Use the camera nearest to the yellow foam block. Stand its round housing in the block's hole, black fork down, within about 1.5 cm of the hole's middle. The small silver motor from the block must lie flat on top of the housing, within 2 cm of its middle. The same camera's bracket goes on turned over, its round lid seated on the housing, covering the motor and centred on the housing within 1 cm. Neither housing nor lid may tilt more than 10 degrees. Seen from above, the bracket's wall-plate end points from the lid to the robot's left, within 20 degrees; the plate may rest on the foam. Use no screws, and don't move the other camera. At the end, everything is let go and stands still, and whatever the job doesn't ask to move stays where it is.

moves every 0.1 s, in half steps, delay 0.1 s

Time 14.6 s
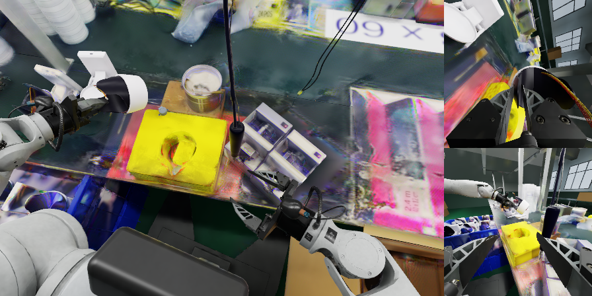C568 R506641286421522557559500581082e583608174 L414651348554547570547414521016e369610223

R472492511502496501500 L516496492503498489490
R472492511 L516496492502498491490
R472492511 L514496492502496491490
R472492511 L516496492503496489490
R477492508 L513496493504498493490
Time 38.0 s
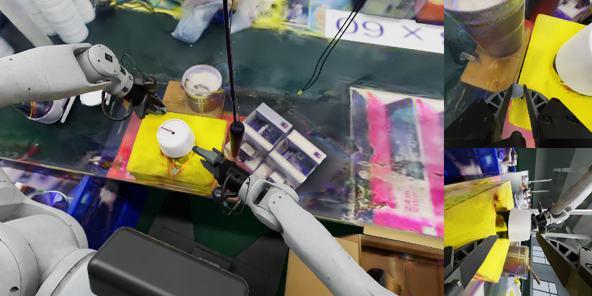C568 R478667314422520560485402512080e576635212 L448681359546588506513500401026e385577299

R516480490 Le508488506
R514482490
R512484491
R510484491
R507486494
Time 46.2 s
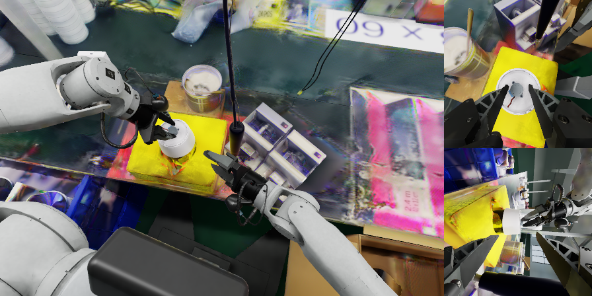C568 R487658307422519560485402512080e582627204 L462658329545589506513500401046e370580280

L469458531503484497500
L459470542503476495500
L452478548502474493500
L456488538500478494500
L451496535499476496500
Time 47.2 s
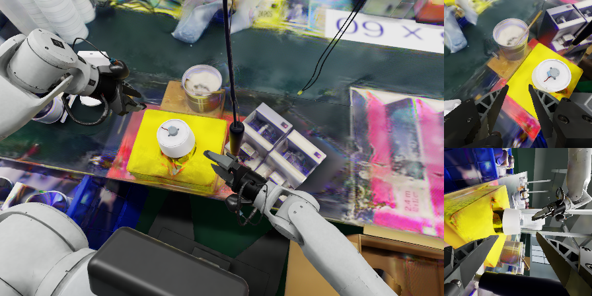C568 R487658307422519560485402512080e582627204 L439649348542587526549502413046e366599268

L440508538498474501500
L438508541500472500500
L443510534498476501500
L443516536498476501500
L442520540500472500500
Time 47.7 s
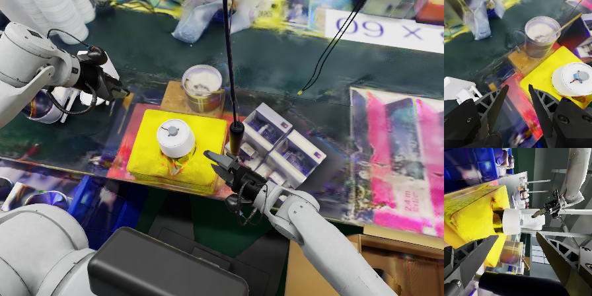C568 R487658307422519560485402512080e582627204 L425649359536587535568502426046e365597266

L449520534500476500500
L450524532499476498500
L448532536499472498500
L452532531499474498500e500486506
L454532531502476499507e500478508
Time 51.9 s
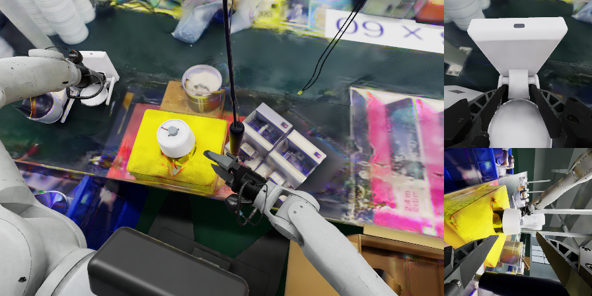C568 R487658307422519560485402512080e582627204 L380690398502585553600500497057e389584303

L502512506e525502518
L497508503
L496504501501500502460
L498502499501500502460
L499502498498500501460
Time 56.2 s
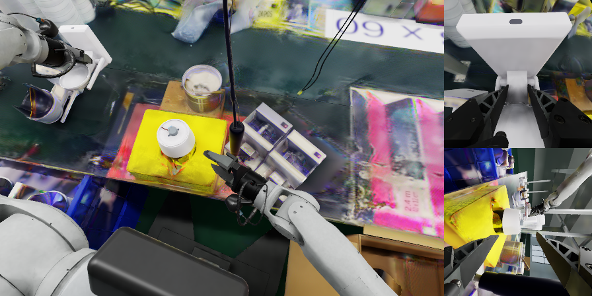C568 R487658307422519560485402512080e582627204 L387657391523583550597483485041e377567287

L514482492501498489490
L518482489503498487490
L523484486502498485490
L523480486502498483490
L521480486502500485490
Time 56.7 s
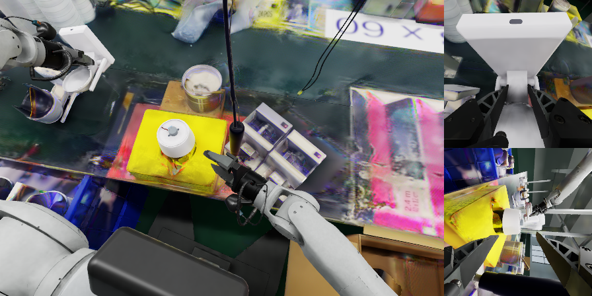C568 R487658307422519560485402512080e582627204 L391655387530581550595473486041e374567282

L516482492501500489490
L518482491501498487490
L519482487500498485490
L519480485503498487490
L517478487503498487490
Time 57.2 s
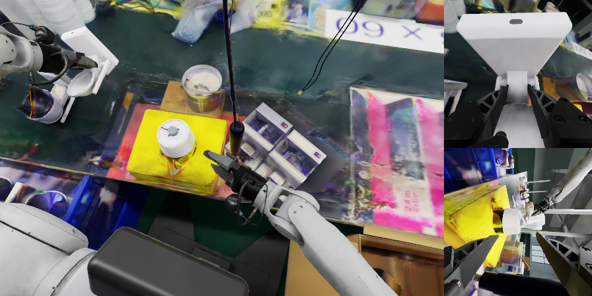C568 R487658307422519560485402512080e582627204 L396653382539577550591461488041e372565279

L519478487501500487490
L514482492501500489490
L516482490501498489490
L517482487501498487490
L519480485503500487490
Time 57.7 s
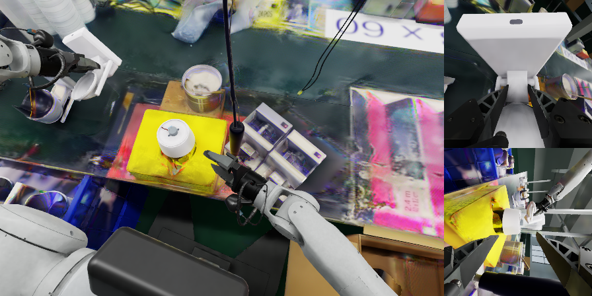C568 R487658307422519560485402512080e582627204 L401650378547573550587451489041e372562276

L517482485503498487490
L519482485501498487490
L514484490501498489490
L514482490501498489490
L517482487501498487490
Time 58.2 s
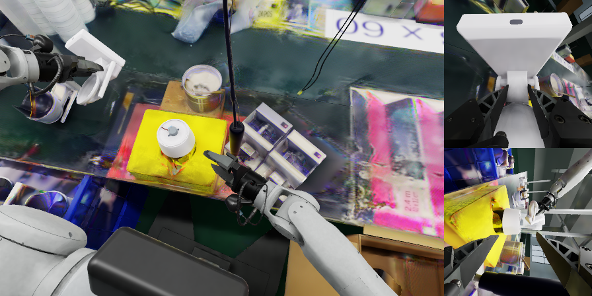C568 R487658307422519560485402512080e582627204 L406647373554567550581442491041e372559274

L519482485501500487490
L519482485501500487490
L517482485503498487490
L513484488501498489490
R498488499 L513486488501498489490
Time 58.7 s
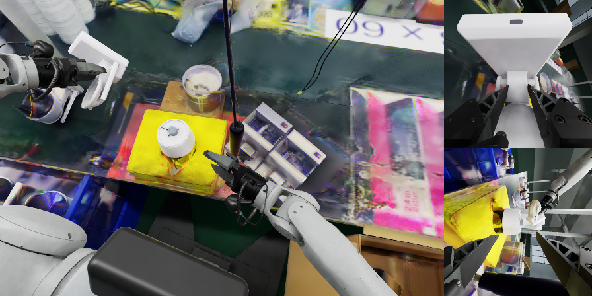C568 R487658307422519560485402512080e582627204 L410644369561561550574433492041e372557272

R496478499 L517482487501498487490
R496468499 L518484483501498487490
R498468499 L519482485501498487490
R498468499 L519482485501498487490
R498474501 L513484488501500489490
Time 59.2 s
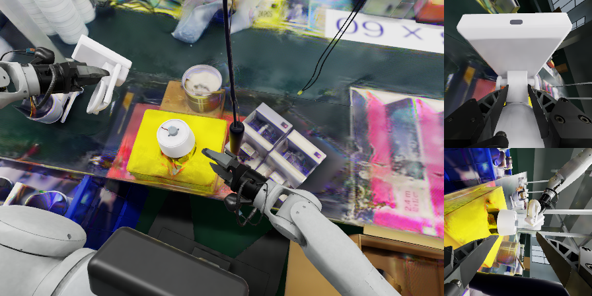C568 R486652307422519559485402512080e583626204 L415642364567554550566425494041e372555270

R496474501 L513486488501500489490
R496472501 L515484486501498487490
R496468499 L518482483500498485490
R498468499 L519482485501498487490
R498468499 L519484485501498487490
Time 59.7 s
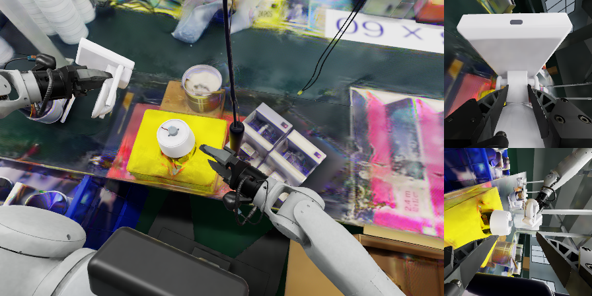C568 R485646307422519560485402512080e584624204 L420639359572547551557418495041e372554268

R498474501 L513486488501498489490
R494476502 L513486488501498489490
R492476502 L517484485501498487490
R492474502 L518484483501498487490
R492472502e494510502 L517484485501498487490
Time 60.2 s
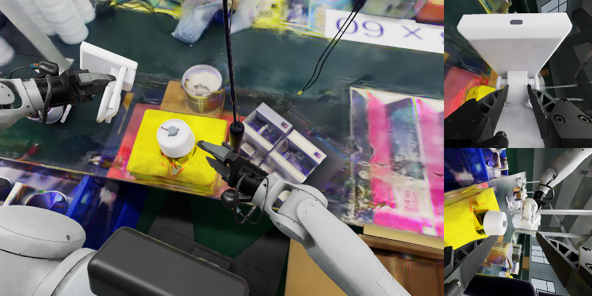C568 R484640307422519560485402512080e585623205 L424636355576539551548412496041e372553267

R492472502502500501500e494510500 L519482485500498485490
R492478500 L513486488501498489490
R488484501501502504496 L513486486501498489490
R485484504 L517484485501498487490
R483484505503502503500 L518484483501498487490
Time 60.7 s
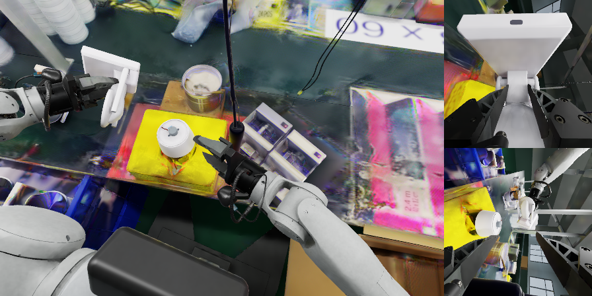C568 R482634307422518561486402511079e584625206 L428634351580531552537407498041e372552266

R483484506 L518484483501498487490
R483484505 L518484483500498485490
R486484504502500501500 L513486488501500489490
R485486506503502503493 L513488488501498489490
R479490508503504505493 L517486485501498487490
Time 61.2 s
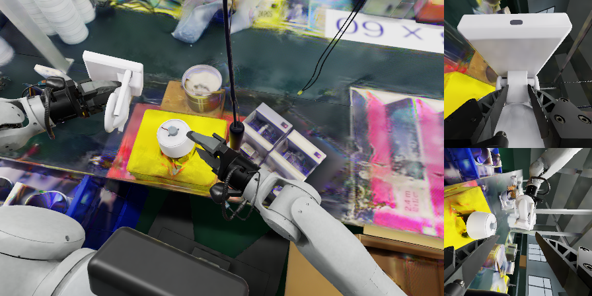C568 R479631309423515562488401509076e582628208 L433631346582522553527404498041e372552265

R475492509503502505495 L520486482500498485490
R475494509503502503500 L520484482500498485490
R480494511503504503500 L520486482500498485490
R483496506 L515488488501500489490
R483498506501502504493 L517488485501500487490
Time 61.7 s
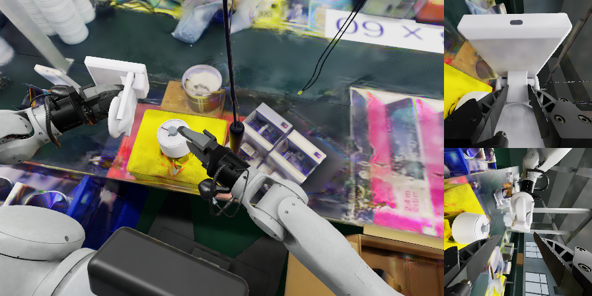C568 R473628311424510565492401506071e578632212 L437628341583513554516401499041e371553264

R482496509503504503493 L519486485500498485490
R480496509 L518488483499498488490
R482498509501502504500 L515488486499498490490
R484498510e479520506 L513488488501498489490
R486498508503502503500e481520505 L514490490501500489490
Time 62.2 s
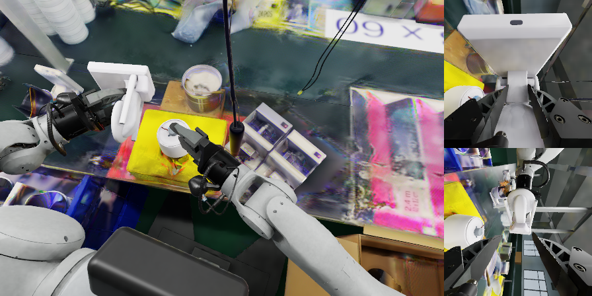C568 R469627313426507566494400504064e575636215 L441626337584505555506400500041e371554264

R487496507 L514492490500500492490
R491500504 L509492494500498494490
R491500504501502502493 L503494497e494508491
R489500507501504502493 Le494508491
R489500505 L501494502
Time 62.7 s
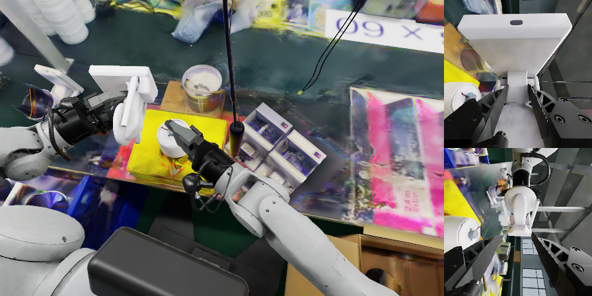C568 R466626315427504568497400502058e571639216 L443625335583501556501400501041e370555264

R489500505501502502500 L502496501
R491500506
R491500504
R491500504502502501500
R491500504
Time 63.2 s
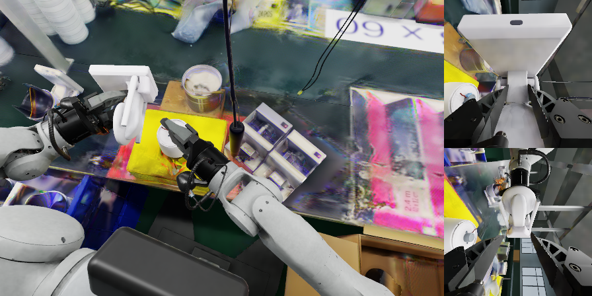C568 R464625316428503569498400502058e569640218 L443624335583501556500400500041e370555264

R491500504
R491500504501500502500
R491500504
R493500506501502502500
R493498506
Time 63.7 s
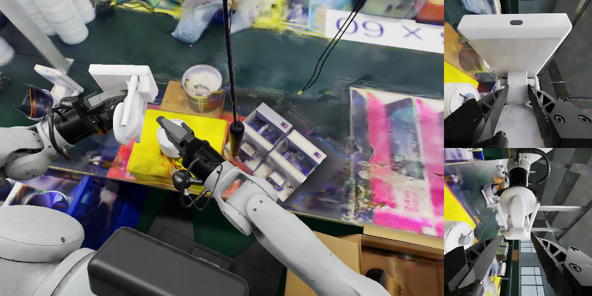C568 R461624317428501569499400500058e567642219 L443624335583500556500400500041e370556264

R493500504
R496502501
hold
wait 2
R490502509
R482502517
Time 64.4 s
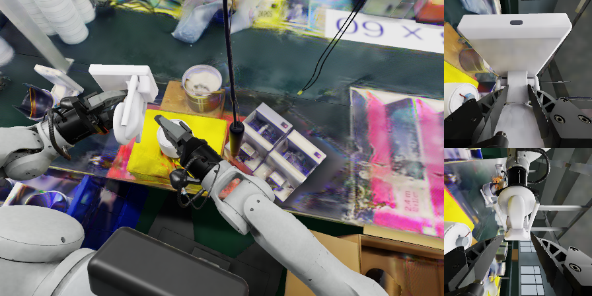C568 R460624318428500570500400500058e566642220 L443624335583500556500400500041e370556264

R478500520
R478502520
R482502517
R484502517
R486500516
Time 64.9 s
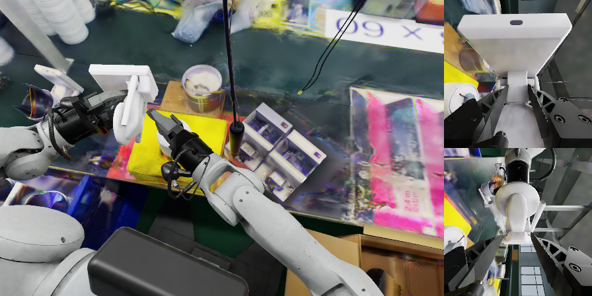C568 R455625322428500570500400500058e561644225 L443624335583500556500400500041e370556264

R485500514
R487500512
R488502511
R490500511
R494500508
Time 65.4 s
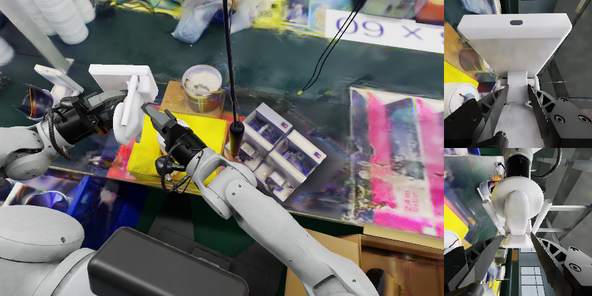C568 R452625325428501570500400500058e558645229 L443624335583500556500400500041e370556264

R494500508
R492500508
R492500508
R494500508
R494500508
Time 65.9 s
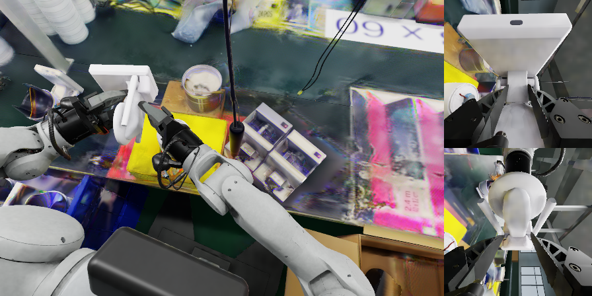C568 R450625327428501570500400500058e556645231 L443624335583500556500400500041e370556264

R492500508e486506502
R492500508e486506502
R495500505
R495502505
R494502508
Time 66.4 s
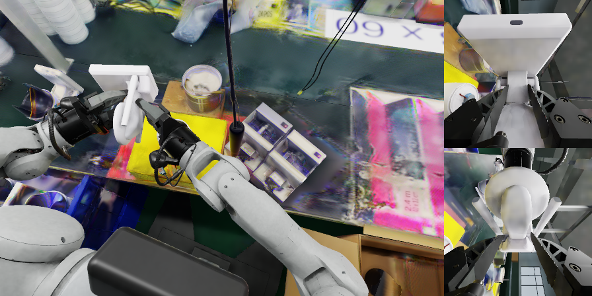C568 R448625328428501570500400500058e554646232 L443624335583500556500400500041e370556264

R494500508
R493498506
R495500503500500500460
R499500502500500500460
R501500502500500500460
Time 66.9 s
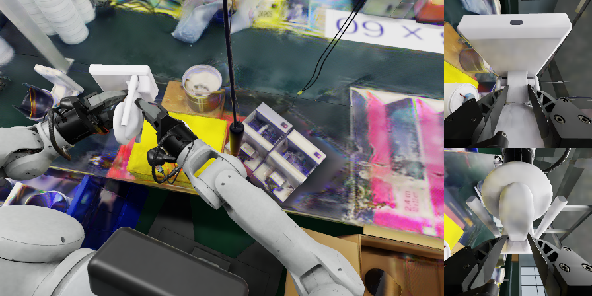C568 R447625329428500570500400500042e553646233 L443624335583500556500400500041e370556264

R501500502500500500460
R501500502502502499460
R501500502502502499460
hold
hold
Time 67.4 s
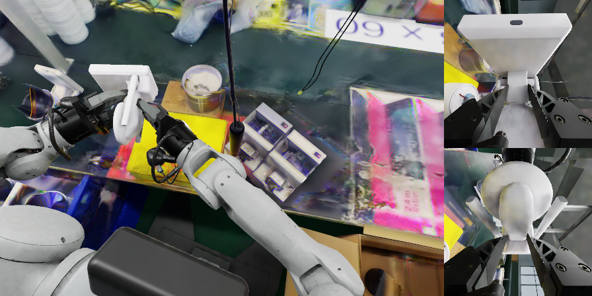C568 R447625330429500570500400500040e552646233 L443624335583500556500400500041e370556264

hold
hold
L500500500500502500515
L500500500500502500515
L500500500500500500513
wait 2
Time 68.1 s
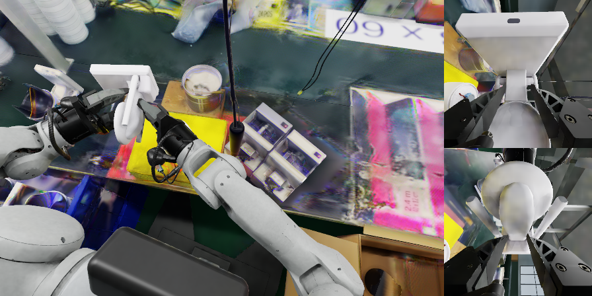C568 R447625330429500571499400500040e552646233 L443624335583500555500400500054e370556263

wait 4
L488500495
L480500487
L473502484
L473502484
L473502484
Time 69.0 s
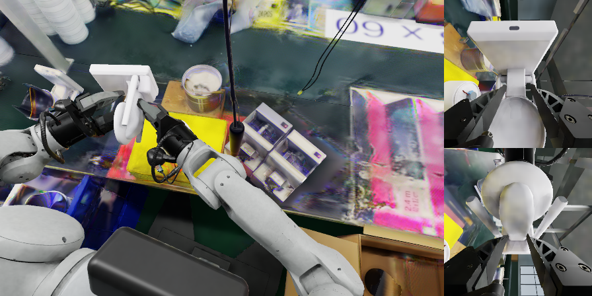C568 R447625330429500570499400500040e552646233 L440624333583499555500400500054e370554263

L473502484
L479504489
L479504489
L478502485501500502500
L473502482
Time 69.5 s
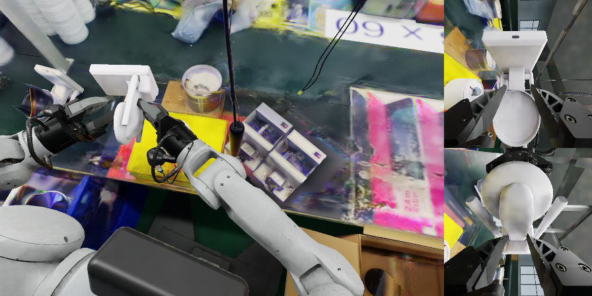C568 R447625330429500570499400500040e552646233 L435624329583500555500400500054e371552262

L473502482503500503500
L473504484e495500483
L479504489e494502479
L477498492505502503500
L474500488508502506500
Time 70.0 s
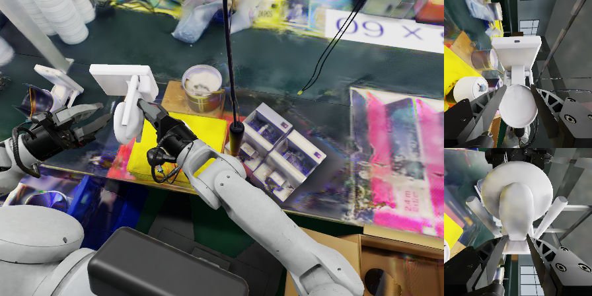C568 R447625330429500570499400500040e552646233 L429624325584500555501400498054e371551259

L472504487509502510500
L479504489508502508500
R501504502504496484490 L479506491516502512500e490510476
R501508504509492471490 L481510491523504519500e487514472
R506504509511492464490 L481508497528506520500
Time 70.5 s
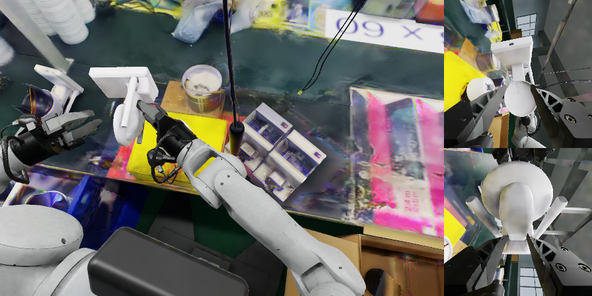C568 R447626330428504569493400499040e553645235 L423626322585502552511401487054e370552257

R504504509511494464490 L482510496528508522500
R504502509513492463490 L484512496528508522500
R504506507513492463490 L486512495528506522500
R507506511513494462490 L486514495529506523500e491512482
R504506509511492462490 L484514496529508523500e491514480
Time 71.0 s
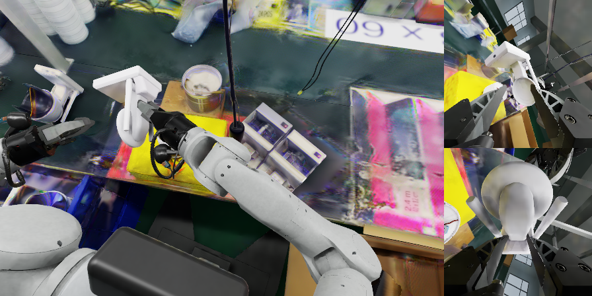C568 R448628331427522565461409488040e558637244 L419629320587507548528412461054e369554255

R503502510513492463490 L483508498530506521500
R505504511513494463490e498470533 L483510498528506522500
R505508511513492463490 L484514496526506522500
R505504511512490466490 L484514496529506523500
R507506513512488466490 L484514496529508523500
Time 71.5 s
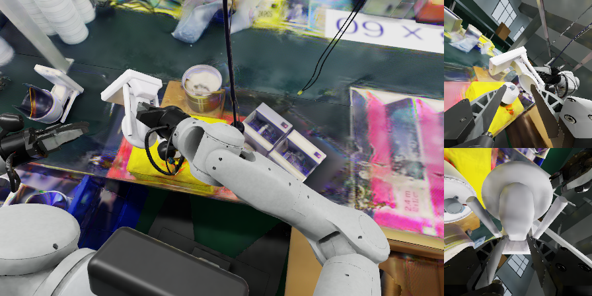C568 R448631332432539562436428475040e559628253 L415632319588513545541434438054e367555252

R505504513514486467490 L484512496528508522500
R507506513513482470490 L482512496528506522500e496506485
R507506511513480470490 L484514496527506524500e497504482
R508506514513478472490 L483510498529506523500
R505504513511476472490 L481510497529506523500
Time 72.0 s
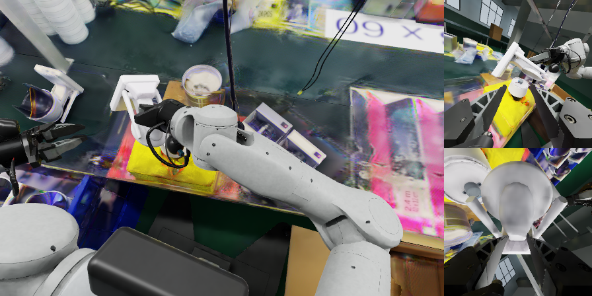C568 R449633333434551555425451456040e560618260 L412636318588520543547462421054e367556250

R508506514511478472490 L480512495529506523500
R506504515513478472490 L482512494528506522500
R508506514513478472490 L482514494526506522500
R508504514513478472490 L482514494527506524500e495508472
R507504513511478472490 L487508497516504514500e493514465
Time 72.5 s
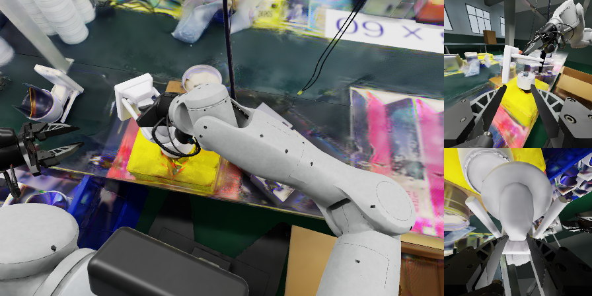C568 R450635335437563545429478433040e559606266 L407640315586528543546497411054e367556248

R507504513511476472490 L495494505507500502500
R508510514512480474490e493422522 L499496504
R508514514510484477490e492420519 Le495516472
R510516514508490483490 Le493520467
R509514512504496491490 L499494504
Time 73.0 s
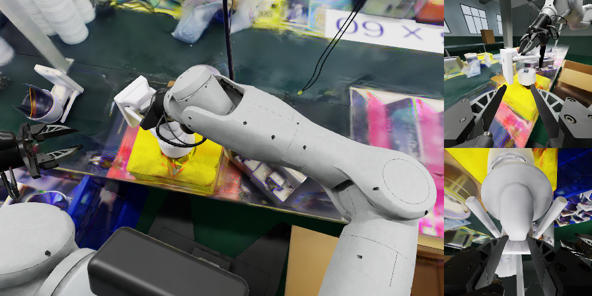C568 R450638336442571540439495421040e557593271 L407640316585528544546499411054e366559243

R506514507503498495490e497470503
R504510507503498495490e497464505
R506510509502498493490 Le494522469
R504506507 Le495526464
R504504507 L499494504
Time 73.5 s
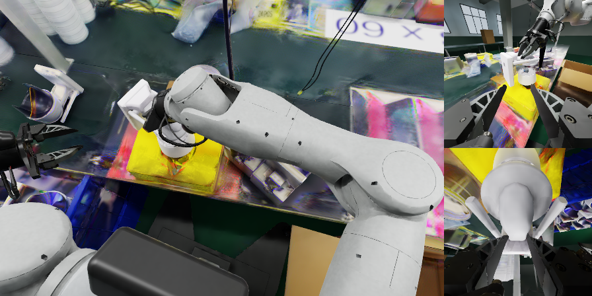C568 R451642336444573539442499419040e556588271 L407640316585528544546499411054e365561239

R504506507e500480500
R504508507e498478501
R506508509 Le498518476
R504506507 Le497520474
R502506506 L501496504
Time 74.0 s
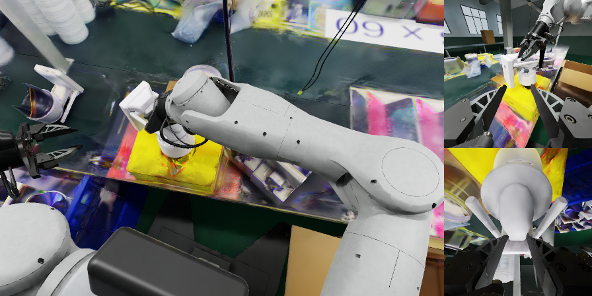C568 R451644336444573539442499419040e556586272 L407640316585528544546500411054e365563236

R502508506 L500500500
R502510506
R503510505e498492501
R503510505e498490501 Le498514484
R504506507 Le500514484
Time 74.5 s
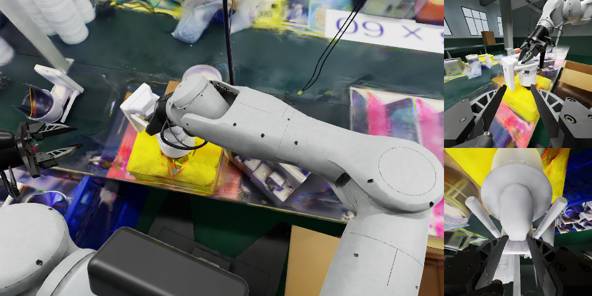C568 R451647336444573539442499419040e556586272 L407640316585528544546499411054e365565235

R502500508
R502498508
R503496505
R503496505
R502498506
R501498504
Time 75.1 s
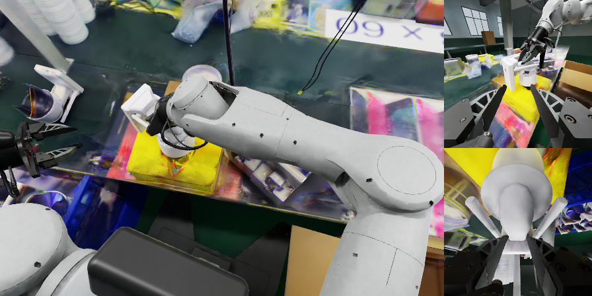C568 R451647337444573539442499419040e556585272 L407640316585528544546500411054e364566233

hold
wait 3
R498504501
R498506499
R495510497
R495512497
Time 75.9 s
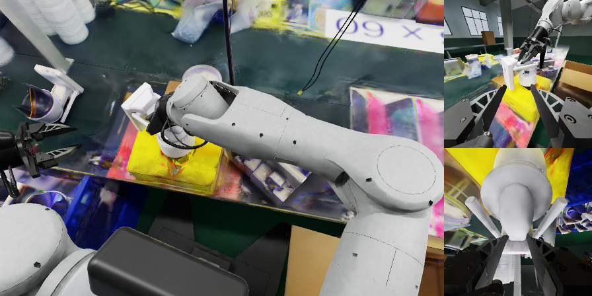C568 R451647337445573540441500419040e555585272 L407640316585528544546500411054e364566233

R495512497
R497512497
R495514497
R495512497
R495512497
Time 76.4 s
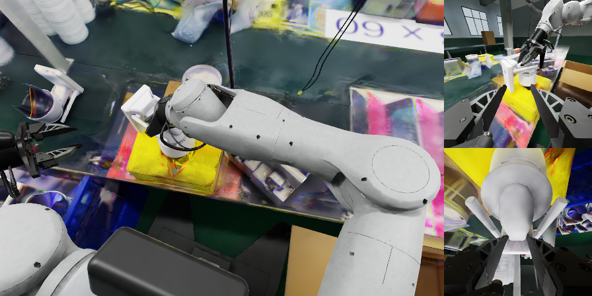C568 R450649337445573540441500419040e555587272 L407640316585528544546500411054e364566233

R495512497499502498490
R495514497
R495512495
R499512496
R499512498
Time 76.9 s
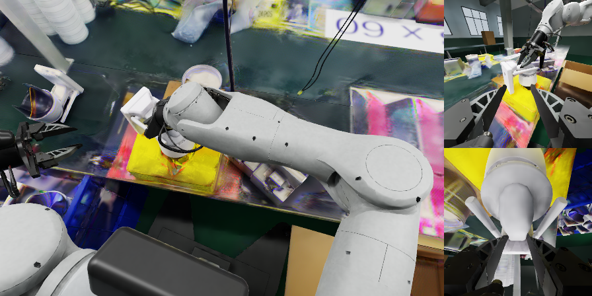C568 R449651337446574540441500419040e553588273 L407640316585528544546500411054e364566233

R499512498
R499512498
R499512496
R499512496
R499512498
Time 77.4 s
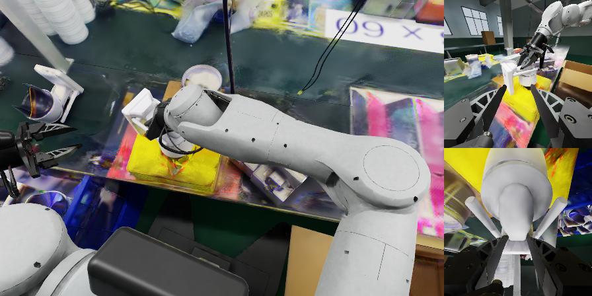C568 R449653337446574540441500419040e553588273 L407640316585528544546500411054e364566233

R498508499
R499506498
R499504496
R499504498
R499504496
R499504498
R499504498
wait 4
R500500500500500500518
R500500500500500500518
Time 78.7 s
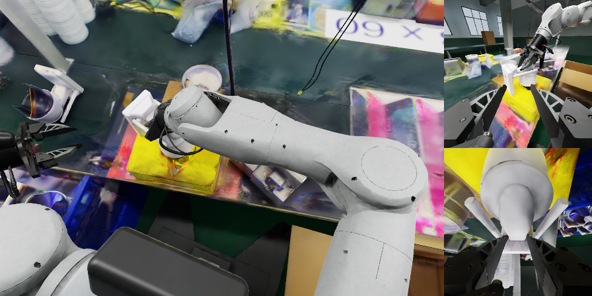C568 R449654336446574540441500419041e553589273 L407640316585528544546500411054e364566233

R500500500500500500516
hold
hold
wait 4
R505490497
R510480491
